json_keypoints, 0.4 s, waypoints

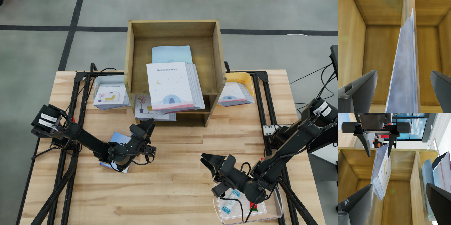R -123 -106 249, 57 82 -6, 3 5 100, 55. L 31 84 185, 82 -58 0, -1 0 -100, 55. Camera -304 10 1029, 41 1 -91, 0 -100 -1
{"right": {"points": [-191.4, -203.7, 256.3, -123.8, -107.5, 211.9, -121.6, -103.6, 286.4]}, "left": {"points": [-67.2, 153.7, 185.4, 30.5, 84.1, 147.7, 30.9, 84.3, 222.3]}}

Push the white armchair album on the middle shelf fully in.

{"right": {"points": [-192.4, -202.3, 256.8, -124.1, -106.4, 212.7, -122.0, -102.8, 287.6]}, "left": {"points": [-71.1, 149.3, 208.3, 26.6, 79.8, 170.4, 27.2, 80.1, 245.2]}}
